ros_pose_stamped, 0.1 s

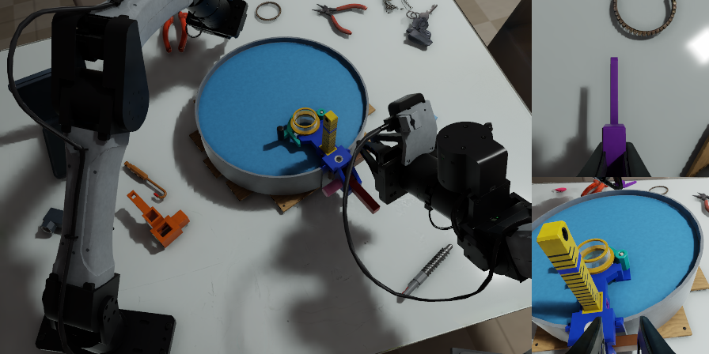R 294 -62 130, 67 64 -39, 64 -76 -13, 23. L 583 206 55, 45 -13 -88, -27 -96 0, 11. Camera -88 -1 737, 46 12 -88, 13 -99 -7
right_pose: {position: {x: 0.2941, y: -0.0615, z: 0.1296}, orientation: {x: -0.795, y: -0.253, z: -0.496, w: 0.242}}
right_gripper: {position: 0.0227}
left_pose: {position: {x: 0.5834, y: 0.2058, z: 0.0546}, orientation: {x: 0.961, y: -0.133, z: 0.240, w: 0.035}}
left_gripper: {position: 0.0112}

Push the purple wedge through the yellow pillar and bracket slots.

right_pose: {position: {x: 0.2709, y: -0.0479, z: 0.1430}, orientation: {x: -0.792, y: -0.266, z: -0.463, w: 0.297}}
right_gripper: {position: 0.0222}
left_pose: {position: {x: 0.5574, y: 0.1888, z: 0.0915}, orientation: {x: 0.955, y: -0.150, z: 0.254, w: 0.044}}
left_gripper: {position: 0.0000}
